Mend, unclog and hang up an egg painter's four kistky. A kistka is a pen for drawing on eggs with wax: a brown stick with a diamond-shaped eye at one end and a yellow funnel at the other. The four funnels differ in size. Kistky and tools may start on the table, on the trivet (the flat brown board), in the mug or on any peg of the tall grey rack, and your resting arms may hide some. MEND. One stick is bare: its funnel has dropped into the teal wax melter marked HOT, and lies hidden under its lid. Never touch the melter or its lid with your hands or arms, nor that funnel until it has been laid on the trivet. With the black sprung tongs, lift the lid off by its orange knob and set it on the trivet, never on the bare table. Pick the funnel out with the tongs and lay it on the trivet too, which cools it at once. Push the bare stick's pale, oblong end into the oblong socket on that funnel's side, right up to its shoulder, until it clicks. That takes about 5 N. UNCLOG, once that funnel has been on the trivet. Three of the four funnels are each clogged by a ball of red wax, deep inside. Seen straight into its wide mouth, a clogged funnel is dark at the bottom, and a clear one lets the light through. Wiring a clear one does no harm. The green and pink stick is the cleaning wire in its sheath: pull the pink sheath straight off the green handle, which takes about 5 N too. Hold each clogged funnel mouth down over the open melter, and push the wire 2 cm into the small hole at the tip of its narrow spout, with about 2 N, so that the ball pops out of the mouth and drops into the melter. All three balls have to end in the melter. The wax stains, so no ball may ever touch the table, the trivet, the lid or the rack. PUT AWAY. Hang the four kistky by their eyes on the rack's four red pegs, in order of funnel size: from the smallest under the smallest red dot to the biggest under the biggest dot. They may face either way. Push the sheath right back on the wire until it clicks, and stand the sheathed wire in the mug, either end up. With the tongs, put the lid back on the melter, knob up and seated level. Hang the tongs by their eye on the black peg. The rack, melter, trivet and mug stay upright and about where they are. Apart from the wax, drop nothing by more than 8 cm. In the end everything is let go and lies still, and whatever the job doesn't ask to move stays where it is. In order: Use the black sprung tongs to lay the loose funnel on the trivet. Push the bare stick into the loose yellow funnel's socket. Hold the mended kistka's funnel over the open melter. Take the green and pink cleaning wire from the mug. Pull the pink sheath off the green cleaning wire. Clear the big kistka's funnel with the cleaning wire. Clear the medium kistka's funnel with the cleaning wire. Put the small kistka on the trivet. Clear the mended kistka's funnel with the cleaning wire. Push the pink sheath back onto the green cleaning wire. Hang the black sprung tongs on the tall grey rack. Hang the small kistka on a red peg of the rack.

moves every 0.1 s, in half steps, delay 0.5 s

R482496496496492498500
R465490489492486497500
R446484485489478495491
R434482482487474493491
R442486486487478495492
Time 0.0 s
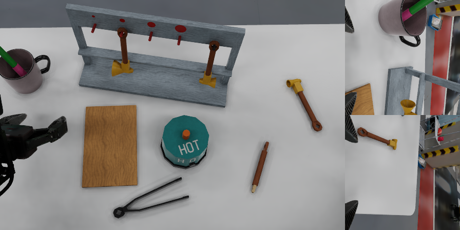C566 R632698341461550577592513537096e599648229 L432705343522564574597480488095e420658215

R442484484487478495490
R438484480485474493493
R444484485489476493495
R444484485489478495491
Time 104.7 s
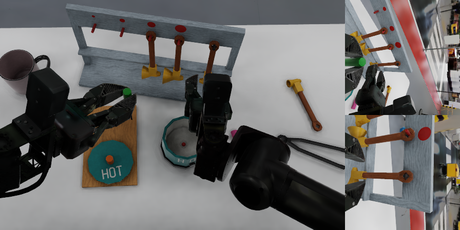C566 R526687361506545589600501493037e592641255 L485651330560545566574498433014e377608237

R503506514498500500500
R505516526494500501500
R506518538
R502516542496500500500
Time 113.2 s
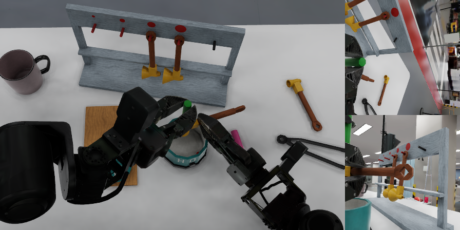C566 R520685335434494575498600507013e605645224 L513662330560544566574500433014e396628253

L500496500
L500490500
L500478500
L502466502
L502458502
L502458502
L502462502
L502468502
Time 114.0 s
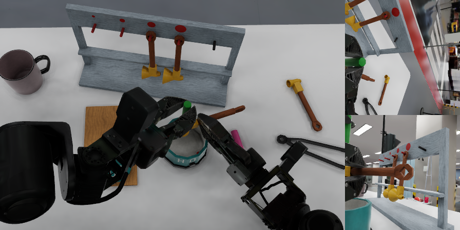C566 R519685334434494574498600507013e605645224 L513660329560545566574499433014e396627254

R492500505499498492490 L500458504
R485498508501498486490 L500448504
R477492512502496480490 L501428506
R471494513502496476490 L502420504
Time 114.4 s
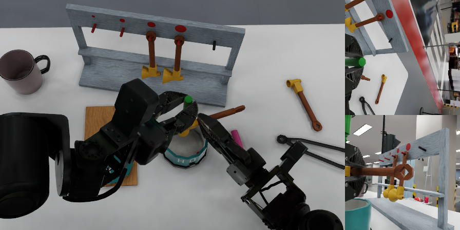C566 R519685334434494575498600507013e605645224 L513654329560545566574499433014e396625256

R473490515502496476490 L503414506e511480527
R467490515501494472490 L503416506e513480527
R464492520503494466490 L503414506
R473488515504496480490 L501440506
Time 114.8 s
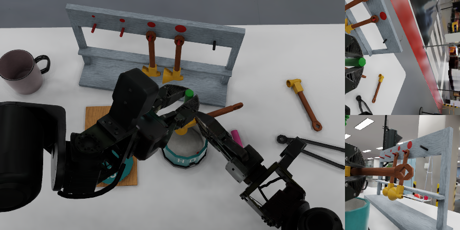C566 R517685336433500574507600506013e605645226 L513647329560546565574499433014e396622258

R473488513504496480490 L499470506
R465500513501496468490 L498494502
R453490515506498463490 L500496502
R451492509509498465490 L500496502
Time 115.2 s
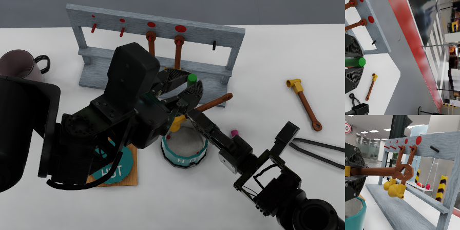C566 R511685340432515572529596507013e605644229 L514632329560546565574499433014e397618262

R449500497509500467490 L500496502
R451502495511502465490e463522514
R449504491511502465490e457526512
R449504491511502467490
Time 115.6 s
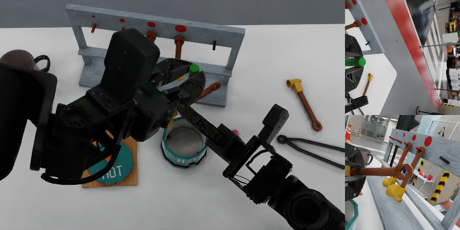C566 R505685343436528572548587510013e603644234 L514629329560545566574499433014e398616264

R449506493513504467490
R447506491513502467490
R448508501509502465490
R453508515509502465490
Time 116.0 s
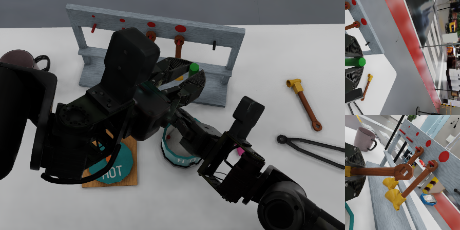C566 R497686343446539575570570514013e597647238 L514628330560545566574499433014e398616264

R456502540509502467490
R461506556507504465490
R474498547506502477490
R476498547504500482490
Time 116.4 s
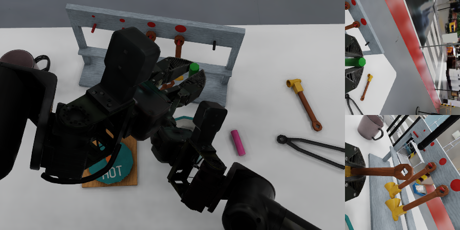C566 R488689342460545580586549516013e586651244 L514628330560545566574499433014e398616264

R483506552502502478490
R479498552502504480490
R482496542502502484490
R487502531503500488490
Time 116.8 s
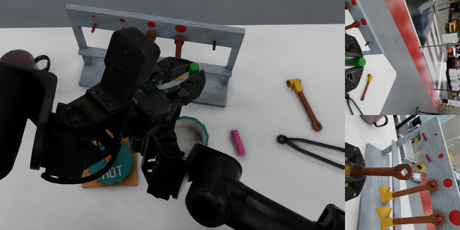C566 R480689350471548583594529516013e574650253 L514628330560545566574499433014e398616264

R491502527501502490490
R492502523501502490490
R492498519501500492490
R495502515501500494490
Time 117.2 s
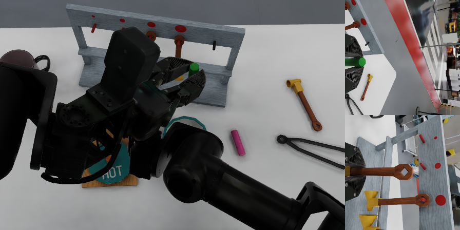C566 R477690360480551584598515514013e564647261 L514628330560545566574499433014e398616264

R495502515501500494490e490482521
R493502513499500494490e488480523
R496498517501500492490
R497498510
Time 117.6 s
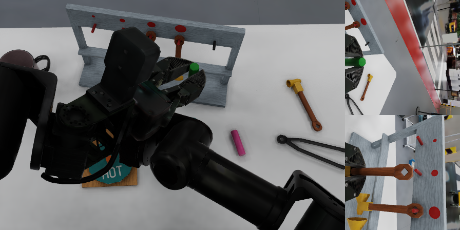C566 R476690365484551584599509514013e559644265 L514628330560545566574499433014e398616264

hold
hold
hold
hold
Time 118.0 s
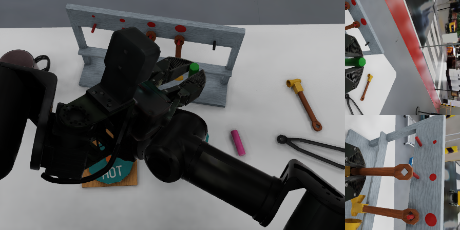C566 R475690367486552584599505514013e557642267 L514628330560545566574499433014e398616264

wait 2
R500502502
R501502506
R501502510
R501500514
R501500512
R501498514e497486514
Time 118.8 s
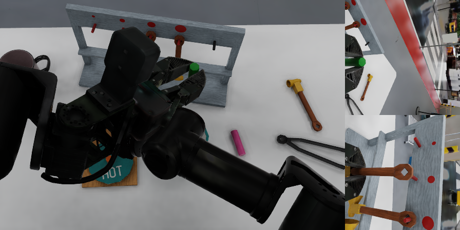C566 R475691368486552584599504513013e556642268 L514628330560545566574499433014e398616264

R501500514e498484516
R503500514
R505504514
R503502514
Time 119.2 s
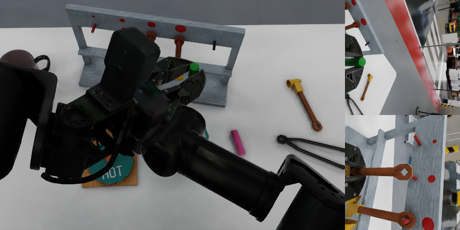C566 R475691370486552584599504514013e555640269 L514628330560545566574499433014e398616264

R501500512
R501500512
R501502514
R501500512e495486513
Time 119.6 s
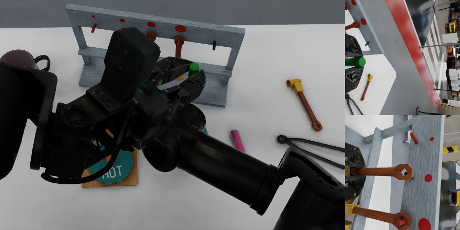C566 R475691372487552585599504514013e555639271 L514628330560545566574499433014e398616264

R501500512e495484515
R503500514
R505502510
R503500506
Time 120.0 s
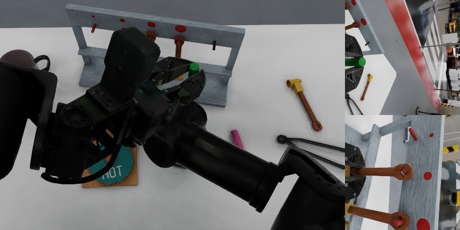C566 R476692374486552584599504514013e554638272 L514628330560545566574499433014e398616264

hold
hold
hold
hold
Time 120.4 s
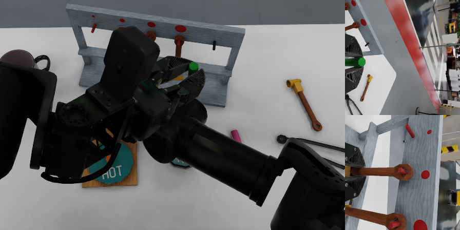C566 R476692376486552584599504514013e553636274 L513628330560545567574500433014e398616264

R502500500500502500520
R500500500500502500520
R500500500498502500517
R500500500498500500507
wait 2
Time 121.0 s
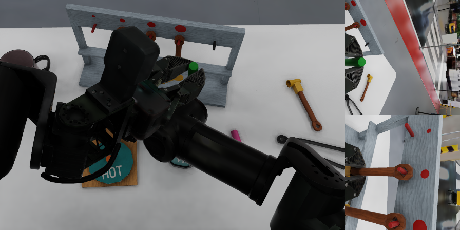C566 R476692377487552585599504513014e553636274 L513628330560545566574500433014e398616264

hold
hold
R503492488
R506484475
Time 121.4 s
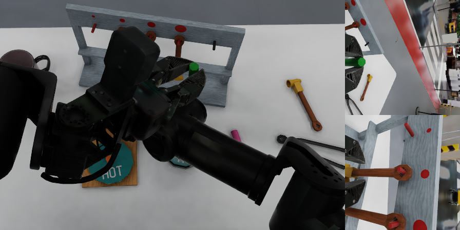C566 R476692377487552584599504513031e553636274 L513628330560544566574500433015e398616264

R512480455
R518480438
R512490457
R524500461500498498505
R542506452501498494505
R547512449501498494500
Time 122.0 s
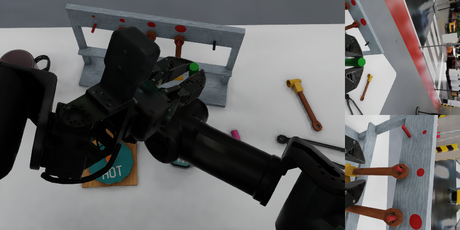C566 R477688373487552585599504512031e557636273 L514628330560545566574500433015e398616264

R547514449499498494506
R553514449499498494505
R555514448499498494500
R535514464
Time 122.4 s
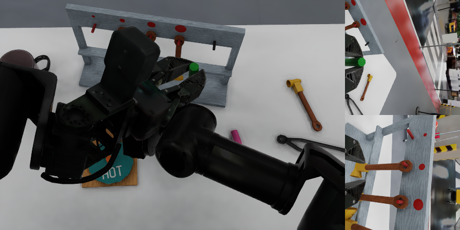C566 R483686364488551585599502513034e567638270 L514628330560545566574500433015e398616264

R533512465500498496505
R544510456502498496500
R557516448499498494500
R537514464
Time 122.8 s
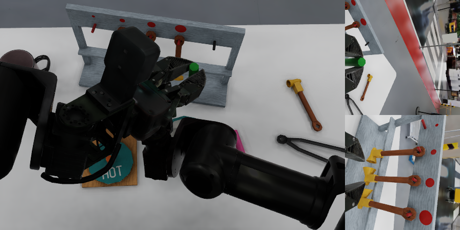C566 R495688354489552585599498514039e579639266 L514628330560545566574500433015e398616264

R537512468500498496500
R548510459500498496500
R560518452497498494500
R563514464493498495506e552488461
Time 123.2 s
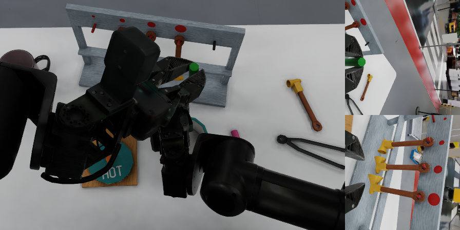C566 R503689347490551585599495515043e589639261 L514628330560545566574500433015e398616264

R570514475492500497506e553482463
R567510483492502499505
R566510494488500499500
R567508506484500500500
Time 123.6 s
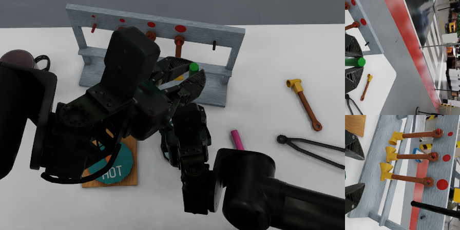C566 R513691340490552585598492516044e598636256 L514628330560545566574500433015e398616264

R576504517484502498500
R574502519484500500500
R574502521484500500500
R579504522484502500500
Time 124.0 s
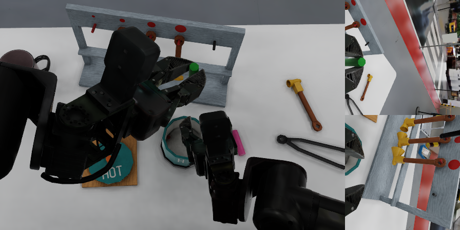C566 R524693337490558581598492517049e607632251 L514628330560545566574500433015e398616264

R548502515490502499500e513486493
R550504515492502499500e511488491
R555512513486498501500
R578514520486500499500
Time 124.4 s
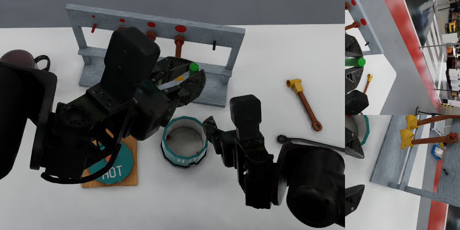C566 R541694341490569572598495518049e614624250 L514628330560545566574500433015e398616264

R552502519494502501500
R548508513494498501500
R554518515490494503500
R579518524490496501500
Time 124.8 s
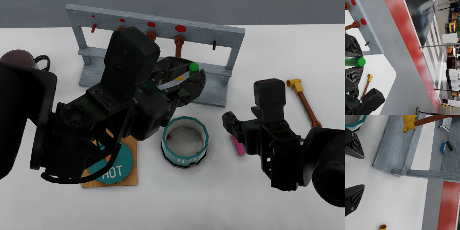C566 R551696344490575566598497519049e618619248 L514628330560545566574500433015e398616264

R550510517
R548510515496498498500
R552518517492494503500
R575520523490496501500
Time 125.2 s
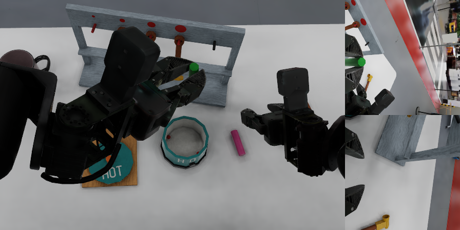C566 R560697346487578562598499522049e620615248 L514628330560545566574500433015e398616264

R552514515494498499500
R548514515494496501500
R550518513492494503500
R562518518494498501500e491508511
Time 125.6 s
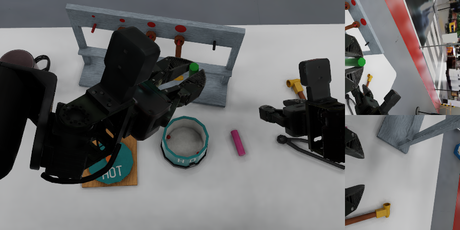C566 R570700350483580558597502525049e621612248 L514628330560545566574500433015e398616264

R544514514494496501500e491510511
R531514509494498503500
R527512509496498502500
R523510508
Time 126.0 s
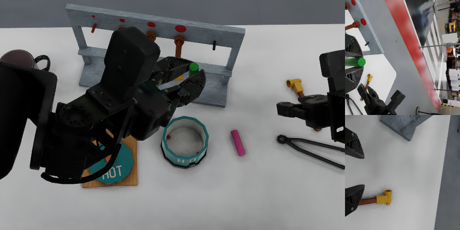C566 R582702354481583553596504528049e620611250 L514628330560545566574500433015e398616264

R518510504496498500500
R512508503
R511506505
R510508503498498500500
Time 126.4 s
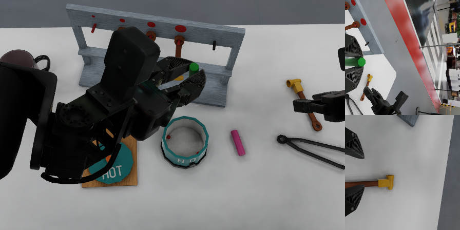C566 R590704357479584550595506530049e619612252 L514628330560545566574500433015e398616264

R510510503
R510508503498498500500
R504506500
R500504498
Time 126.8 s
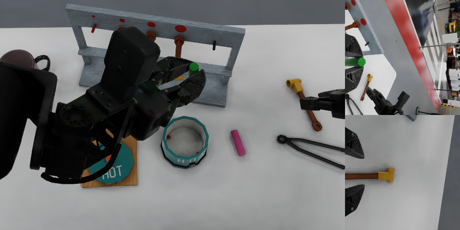C566 R593705357478585549595506531049e618612253 L514628330560545566574500433015e398616264

R496504496
R496506496
R498506496
R498506496
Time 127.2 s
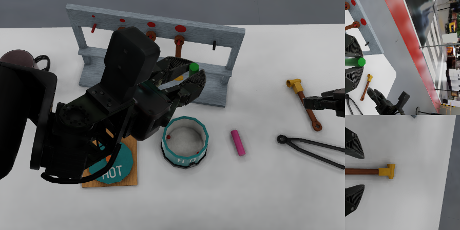C566 R595706358478585548595507532049e618612254 L514628330560545566574500433015e398616264

R498504498
R498502498
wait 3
R498512504
R495520511
R490534517
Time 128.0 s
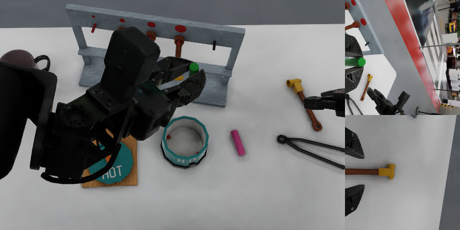C566 R595707358478585548594507532049e617613255 L514628330560545566574500433015e398616264

R488540521
R490534517
R491524515
R497514510
R497508508
R499500506500500500460
